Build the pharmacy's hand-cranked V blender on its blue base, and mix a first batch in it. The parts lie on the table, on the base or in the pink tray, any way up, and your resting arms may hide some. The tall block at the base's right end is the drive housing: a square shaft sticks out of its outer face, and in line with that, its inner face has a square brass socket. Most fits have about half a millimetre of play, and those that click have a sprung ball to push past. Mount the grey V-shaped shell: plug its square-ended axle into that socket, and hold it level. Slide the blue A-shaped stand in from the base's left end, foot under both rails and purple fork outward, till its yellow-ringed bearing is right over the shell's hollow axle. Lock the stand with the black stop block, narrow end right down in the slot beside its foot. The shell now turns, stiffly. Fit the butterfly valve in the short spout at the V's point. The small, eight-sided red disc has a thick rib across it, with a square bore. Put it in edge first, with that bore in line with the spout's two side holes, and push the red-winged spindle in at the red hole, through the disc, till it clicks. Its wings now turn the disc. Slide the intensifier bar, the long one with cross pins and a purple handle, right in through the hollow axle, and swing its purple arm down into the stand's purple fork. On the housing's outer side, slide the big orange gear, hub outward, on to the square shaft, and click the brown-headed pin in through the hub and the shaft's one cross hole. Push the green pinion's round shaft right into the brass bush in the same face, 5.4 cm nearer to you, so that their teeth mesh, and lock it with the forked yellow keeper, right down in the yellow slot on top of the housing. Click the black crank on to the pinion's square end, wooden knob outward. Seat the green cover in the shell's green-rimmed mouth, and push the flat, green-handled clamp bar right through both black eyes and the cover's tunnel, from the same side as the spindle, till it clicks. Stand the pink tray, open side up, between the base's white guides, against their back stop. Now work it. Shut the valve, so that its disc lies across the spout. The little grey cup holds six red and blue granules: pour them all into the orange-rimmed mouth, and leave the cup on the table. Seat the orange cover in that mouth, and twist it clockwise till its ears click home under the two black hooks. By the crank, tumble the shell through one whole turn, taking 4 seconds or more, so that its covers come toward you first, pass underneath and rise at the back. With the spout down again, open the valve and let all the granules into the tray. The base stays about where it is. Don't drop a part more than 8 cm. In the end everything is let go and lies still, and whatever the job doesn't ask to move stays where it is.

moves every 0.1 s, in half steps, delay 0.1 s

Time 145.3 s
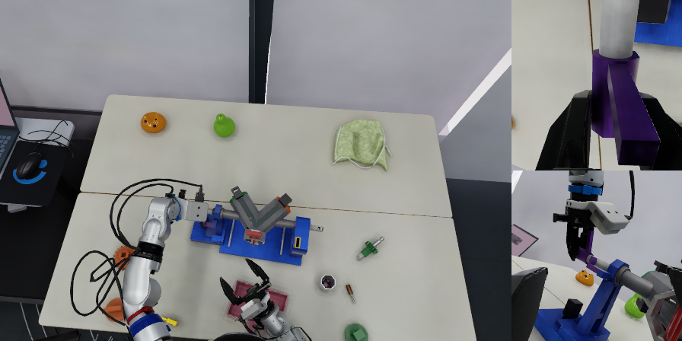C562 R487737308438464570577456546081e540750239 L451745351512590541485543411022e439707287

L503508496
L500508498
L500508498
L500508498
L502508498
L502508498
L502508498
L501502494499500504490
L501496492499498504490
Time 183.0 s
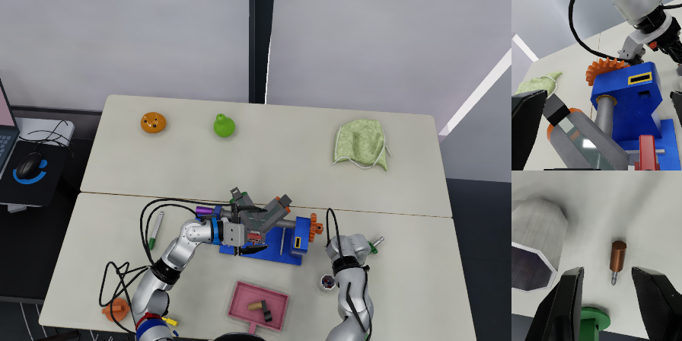C562 R566768302503596472596504526033e553711281 L508718326596523513500548412081e440722284

R517496507505500495500
R517496509505500497500
R517494507505500497500
R515496506
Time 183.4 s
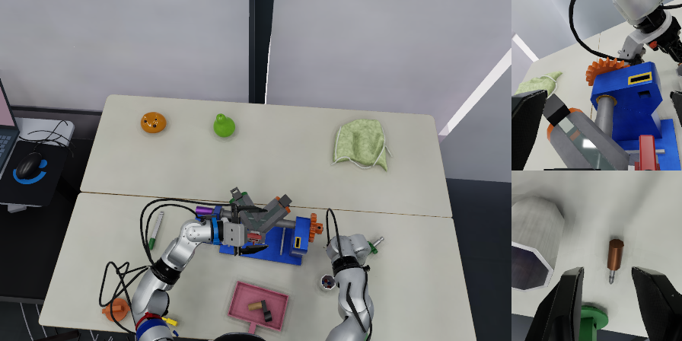C562 R567768303505596473596503526033e553710281 L508718326596523513500548412081e440722284

R505498505
R504498503
hold
hold
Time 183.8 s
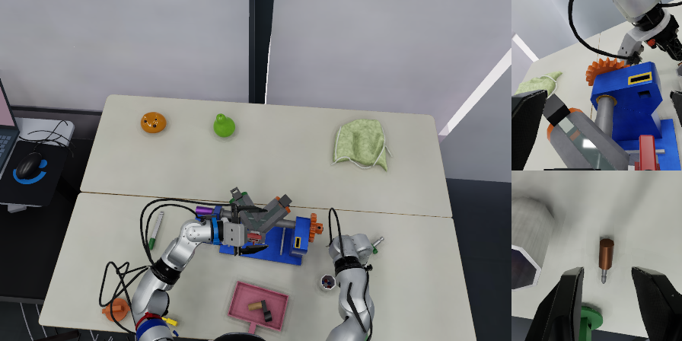C562 R568767303505596474596502527033e554711280 L508718326596523513500548412081e440722284

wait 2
R503518496
R505538491502502498500
R506546487
R499542490
R495530493
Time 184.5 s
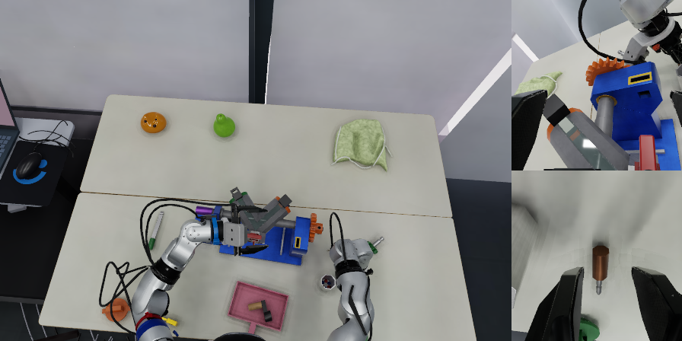C562 R570774302507597475597500526033e554714279 L508718326596523513500548412081e440722284

R495526493
R497516495499500504467
R494510497497500504467
R494506497498500502481
